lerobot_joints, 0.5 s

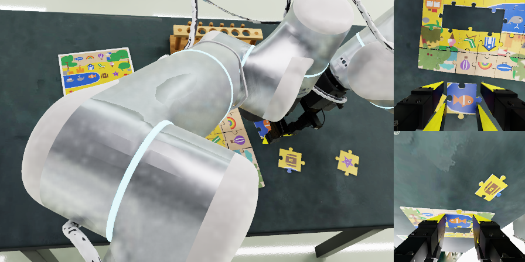R joints 36 -44 -28 103 13 41 84, 601 -135 71, -14 48 -86, -96 -27 1, 51. L joints -44 -78 36 76 3 38 -137, 592 -99 67, 0 -2 -100, 96 28 -1, 64. Camera 145 206 850, 48 -16 -86, -7 -99 15
{"right_j1.pos": 36.4, "right_j2.pos": -44.3, "right_j3.pos": -27.5, "right_j4.pos": 102.5, "right_j5.pos": 12.6, "right_j6.pos": 41.4, "right_j7.pos": 83.9, "right_grip.pos": 60, "left_j1.pos": -44.3, "left_j2.pos": -77.9, "left_j3.pos": 36.4, "left_j4.pos": 75.5, "left_j5.pos": 2.9, "left_j6.pos": 37.7, "left_j7.pos": -136.7, "left_grip.pos": 76}

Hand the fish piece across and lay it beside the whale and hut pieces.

{"right_j1.pos": 36.4, "right_j2.pos": -44.4, "right_j3.pos": -27.5, "right_j4.pos": 102.4, "right_j5.pos": 12.6, "right_j6.pos": 41.4, "right_j7.pos": 83.9, "right_grip.pos": 53, "left_j1.pos": -44.4, "left_j2.pos": -77.8, "left_j3.pos": 36.4, "left_j4.pos": 75.9, "left_j5.pos": 2.9, "left_j6.pos": 38.3, "left_j7.pos": -136.5, "left_grip.pos": 52}
